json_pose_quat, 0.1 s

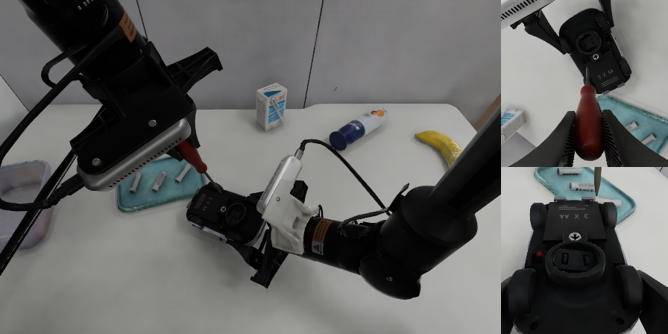R 234 -16 69, 50 72 -48, 87 -44 24, 80. L 243 61 237, 16 -26 -95, -54 79 -31, 19. Camera 3 -15 465, 66 -2 -75, -2 -100 1
{"right": {"position": [0.234, -0.016, 0.069], "rotation": [0.173, -0.701, -0.499, -0.479], "gripper": 0.080}, "left": {"position": [0.243, 0.061, 0.237], "rotation": [0.041, -0.292, 0.944, -0.149], "gripper": 0.019}}

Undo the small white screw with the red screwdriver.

{"right": {"position": [0.234, -0.016, 0.070], "gripper": 0.038}, "left": {"position": [0.237, 0.059, 0.229], "rotation": [0.042, -0.247, 0.959, -0.130], "gripper": 0.006}}
